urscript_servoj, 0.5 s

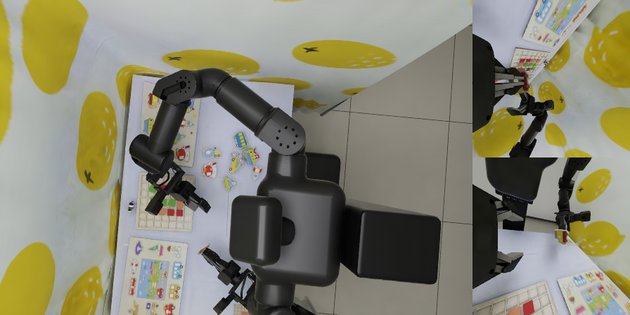R joints -83 -34 108 -100 -86 45 49, 235 5 173, -68 57 -46, 59 6 -80, 71. L joints 69 24 3 -136 62 1 -25, 199 159 171, 83 -55 -14, -20 -52 83, 7. Camera 129 -119 1473, 0 -5 -100, -100 -10 0
servoj([-1.4463, -0.5995, 1.8763, -1.7506, -1.5078, 0.7796, 0.8597]) # right
rq_move(84) # right
servoj([1.1990, 0.4202, 0.0556, -2.3682, 1.0840, 0.0096, -0.4317]) # left
rq_move(239) # left

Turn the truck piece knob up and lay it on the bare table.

servoj([-1.4868, -0.6246, 1.9167, -1.8733, -1.5914, 0.9321, 0.5629]) # right
rq_move(87) # right
servoj([1.3013, 0.4239, 0.1173, -2.4254, 1.0839, 0.0648, -0.2298]) # left
rq_move(255) # left
